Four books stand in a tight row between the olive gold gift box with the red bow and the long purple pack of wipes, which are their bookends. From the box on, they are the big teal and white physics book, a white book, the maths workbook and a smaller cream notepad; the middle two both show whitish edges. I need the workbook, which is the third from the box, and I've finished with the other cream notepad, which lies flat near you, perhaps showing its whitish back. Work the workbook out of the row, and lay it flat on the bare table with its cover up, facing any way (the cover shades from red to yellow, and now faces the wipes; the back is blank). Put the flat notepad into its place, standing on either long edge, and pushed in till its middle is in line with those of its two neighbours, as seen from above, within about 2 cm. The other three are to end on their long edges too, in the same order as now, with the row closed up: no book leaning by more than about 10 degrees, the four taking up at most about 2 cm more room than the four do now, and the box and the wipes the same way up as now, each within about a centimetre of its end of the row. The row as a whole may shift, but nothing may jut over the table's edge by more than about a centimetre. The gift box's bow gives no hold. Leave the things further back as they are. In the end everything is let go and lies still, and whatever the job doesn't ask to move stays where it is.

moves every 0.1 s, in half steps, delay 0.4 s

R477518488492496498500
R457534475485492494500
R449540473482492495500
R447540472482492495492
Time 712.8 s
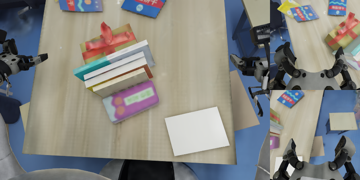C571 R546654316486561578599501517121e533650197 L378653331531557576593498463121e381648214

R443542470482490495492e517494482
R447540472482490495495e524490481
R451540469481490492500
R448540470481490492500
R447538472482490495500
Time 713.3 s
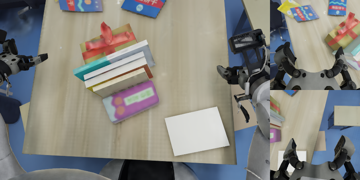C571 R536663310485572568598500522117e532650195 L378653331531557576593498463121e381648214

R447538472482490495493e526490498
R445540471482490495493e533488502
R451540469481488492495
R450540471481490492495
R450538476483492493500e518494517
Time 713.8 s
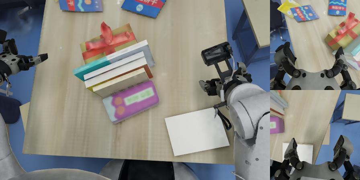C571 R523673303484582554596499529113e535649193 L378653331531557576593498463121e381648214

R450534476484492496500e526492519
R474522484490492497500
R479516489492494498500
R477518488493496496500
R474518489492496498500e526488519
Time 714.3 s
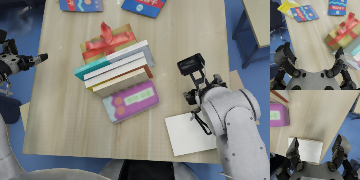C571 R511683295485591539593500537104e539647195 L378653331531557576593498463121e381648214

R479516489492496498500e539484521
R492510494496496495500
R489508494496496498500
R489508494e524488515
R489508494496498498500e529484518
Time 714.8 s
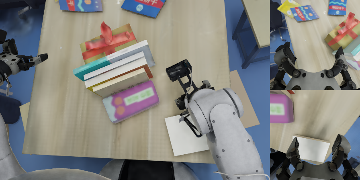C571 R504688292485594531592501540104e542646198 L378653331531557576593498463121e381648214

R494508494496498495500
R491508495496498498500
R495506497e522486514
Re525486513
R506500501
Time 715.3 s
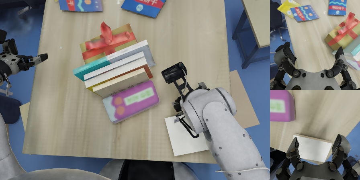C571 R502690290486595528591501542104e548643201 L378653331531557576593498463121e381648214

hold
hold
hold
R501524498
R503550499500502500500
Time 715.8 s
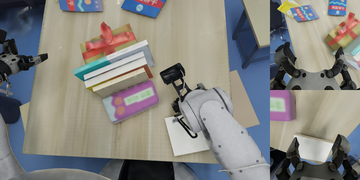C571 R501691290486595527590501543104e551642203 L378653331531557576593498463121e381648214

R504566493496504498500
R502566492e502498496
R502566492497504501500e504498497
R507564495
R503544495
R499526493
R502512474
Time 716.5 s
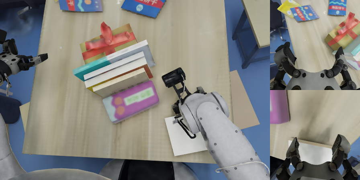C571 R501703290487595527591501541104e550642202 L378653331531557576593498463121e381648214

R506506454
R510502442
R513502441501502498500
R512504439
R510504438
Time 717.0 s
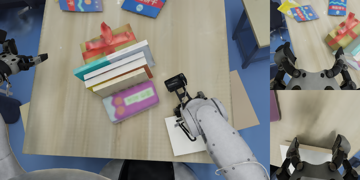C571 R502711287487595527592502540104e550642199 L378653331531557576593498463121e381648214

R511504440
R511504440
R508504455
R507502470
R505498491
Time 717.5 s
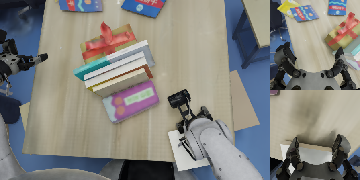C571 R504711274487595528592501539104e556637189 L378653331531557576593498463121e381648214

R502496501
R499458511
R495420518
R496400529
R497400528
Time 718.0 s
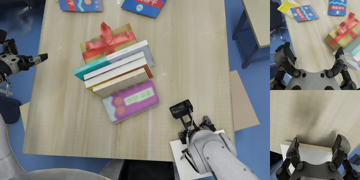C571 R506711266488595528592501539104e559633184 L378653331531557576593498463121e381648214

R498438521
R501478512
hold
hold
hold
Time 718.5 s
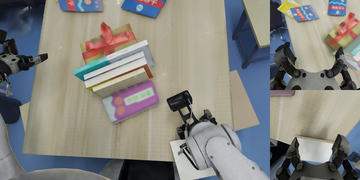C571 R505693270488596527592501539104e561632188 L378653331531557576593498463121e381648214

hold
R474484511500486504494
R449470520501470507494
R464476521504480505500
R464478521504480505500e508498540
R448472522503468506500e508498557
R468478522504478502500
R466478521503480504500
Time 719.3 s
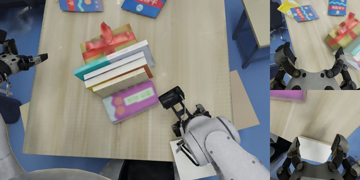C571 R499688272482595526587503550099e561633192 L378653331531557576593498463121e381648214

R448472522503470506500
R462476521504480505500e504494548
R462476521504478505494e508488554
R456472524504468505494
R466478521503480504500
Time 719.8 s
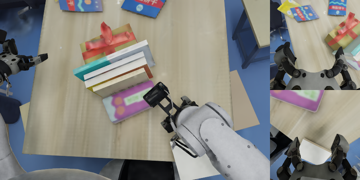C571 R489682276472593522573506568098e561634202 L378653331531557576593498463121e381648214

R462476521503480504500
R448472522503468506500e492488566
R462476521503480506500e506478557
R469478524504480502500
R454474523503468504500
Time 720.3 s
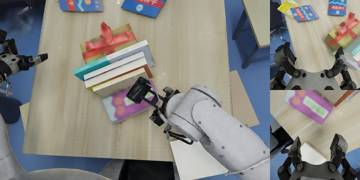C571 R479676280463591518557507582093e559634214 L378653331531557576593498463121e381648214

R462476521504478505500
R462476521504480505494e494474554
R449472520503470506494e488466570
R468478522504480502500
R464476521503480504500
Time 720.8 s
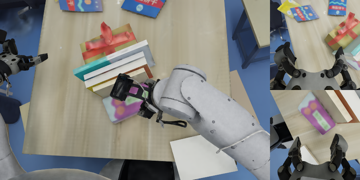C571 R468670284455589510536508593093e556632227 L378653331531557576593498463121e381648214

R449472520503468506500e472472562
R460476520504478505500e485466553
R465478522504480502500
R451472524502470505500
R460478520503480504500
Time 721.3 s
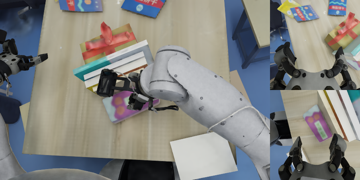C571 R458664288449586501514508599087e552627239 L378653331531557576593498463121e381648214

R466480518503482504494e481462544
R463480514503476504494e479452548
R467476523505478503500
R477486513504488502500
R482492509502490501500
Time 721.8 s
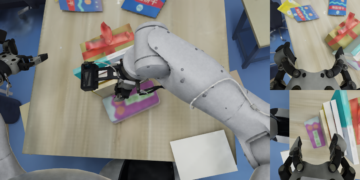C571 R448658292446584491493506600086e545621251 L378653331531557576593498463121e381648214

R480492508502488501500e487468525
R479490509502490501500e489464526
R488490510503490499500
R489492508502492501500
R488494505502494501500
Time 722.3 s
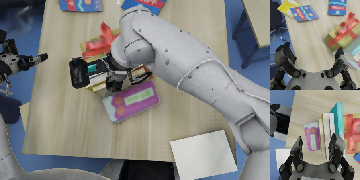C571 R441654295445582485478503597082e540615258 L378653331531557576593498463121e381648214

R488494505500494500500
R488494505500494500500e488480514
R490496506502494501500e492478511
R496498503
hold
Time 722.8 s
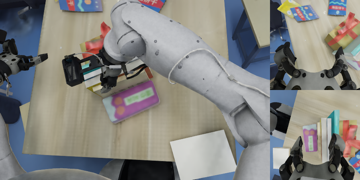C571 R438652297445582482471502596082e537610262 L378653331531557576593498463121e381648214

hold
hold
R473512495505500496484
R446522487508500493484
R432524475507498495491
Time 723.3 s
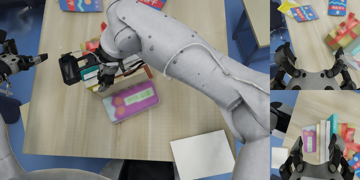C571 R437651297445581480468502595082e535608264 L378653331531557576593498463121e381648214

R433524473507500495485
R433526473507500495486
R433524473507498495491
R433528476507498495486
R433534476507500495488
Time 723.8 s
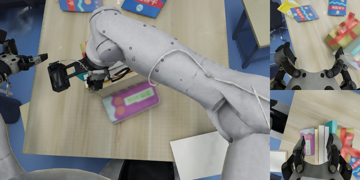C571 R427655296449585486469497595064e528609265 L378653331531557576593498463121e381648214

R442532476505500496493
R462546482e468508497
R480562491501498498500e480516491
R496572495
R495570493
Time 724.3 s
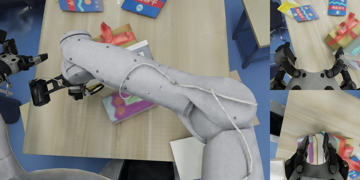C571 R411662291453588493469492595042e515612266 L378653331531557576593498463121e381648214

R498550495
R501528494
R512510502
R526506507
R536504513
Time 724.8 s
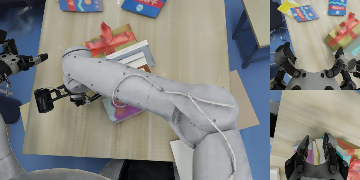C571 R407677290454588493468491594042e510616264 L378653331531557576593498463121e381648214

R536500513
R538500518e535486507
R538500518e535482507
R548502521
R552502521
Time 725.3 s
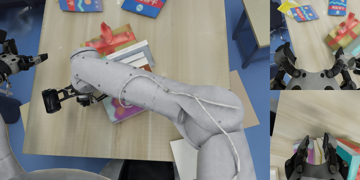C571 R411679290454588492468491594042e514617263 L378653331531557576593498463121e381648214

R554502522
R556502523
R556500523
R556500523e543478500
R555500525e540474501
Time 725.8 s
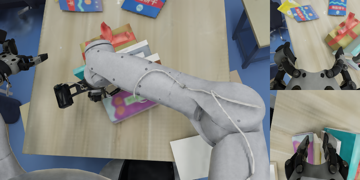C571 R421679294454588492468491594042e522615264 L378653331531557576593498463121e381648214

R559502525
R544504519
R527504512
R511460506
R505420503e518444517
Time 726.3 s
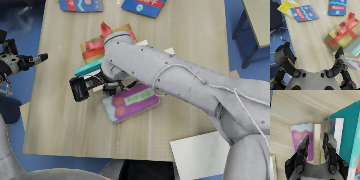C571 R434678298453588492468491594042e531611264 L378653331531557576593498463121e381648214

R515404515504502497500e525430518
R536414521504500493500
R555454529502500492500
R566486533502500492500
R565504530500502491500
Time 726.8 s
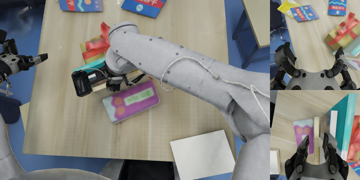C571 R438669299454588492469492595042e536605265 L378653331531557576593498463121e381648214

R565506530498504490500
R567506531498502490500e516472499
R565504530498502490500e514470499
R567504531499502488500
R567506531499502488500
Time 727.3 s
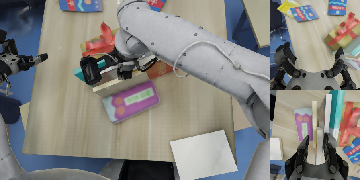C571 R452661306460591492468494594042e541596265 L378653331531557576593498463121e381648214

R563504531501502489500
R572504536502502488500
R568506534502500488500
R568508534503500486500
R543504521500500491500e469450506
